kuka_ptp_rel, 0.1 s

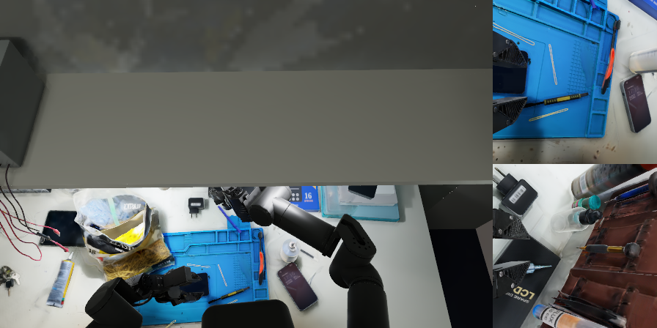R joints -61 -14 74 -74 -77 41 -28, 586 91 85, 54 39 -75, 59 -81 1, 30. L joints 25 56 -8 -145 0 47 -51, 249 149 83, 12 -56 -82, -98 -22 0, 39. Camera 60 -8 1296, 45 0 -89, -1 -100 -1

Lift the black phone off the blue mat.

R: PTP_REL {A1 0.73, A2 -1.50, A3 0.75, A4 -3.11, A5 0.81, A6 -0.10, A7 0.78}
R: GRIP(30.9)
L: PTP_REL {A1 1.47, A2 0.78, A3 2.37, A4 0.86, A5 0.53, A6 -1.97, A7 -0.83}
L: GRIP(57.6)
